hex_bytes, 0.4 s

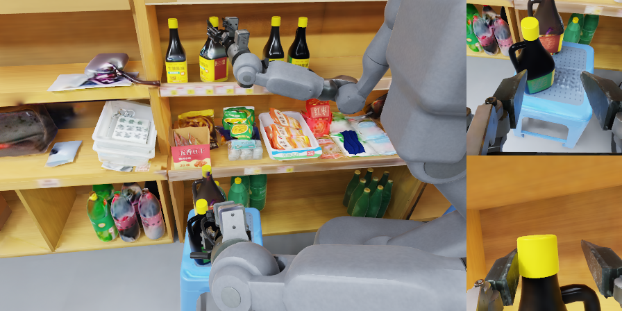R -69 301 1218, -39 -28 88, 92 0 40, 59. L -31 564 461, -15 59 79, 98 0 19, 51. Camera 870, -1 61 79, 100 1 0

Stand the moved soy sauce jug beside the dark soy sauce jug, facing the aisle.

7F08278014C27F0706522800800800800800800685
